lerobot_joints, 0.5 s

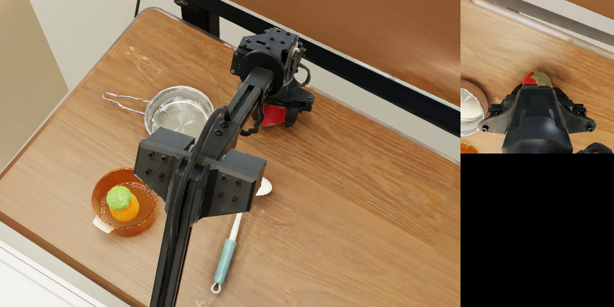R joints 10 41 -13 2 63 -11, 410 70 30, -1 -1 -100, 32 -95 1, 37. Camera -22 -110 857, 38 22 -90, 50 -87 0
{"j1.pos": 10.0, "j2.pos": 40.9, "j3.pos": -12.7, "j4.pos": 2.1, "j5.pos": 63.5, "j6.pos": -10.7, "grip.pos": 65}

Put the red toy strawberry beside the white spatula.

{"j1.pos": 10.1, "j2.pos": 37.5, "j3.pos": -15.0, "j4.pos": 1.3, "j5.pos": 69.0, "j6.pos": -10.1, "grip.pos": 45}
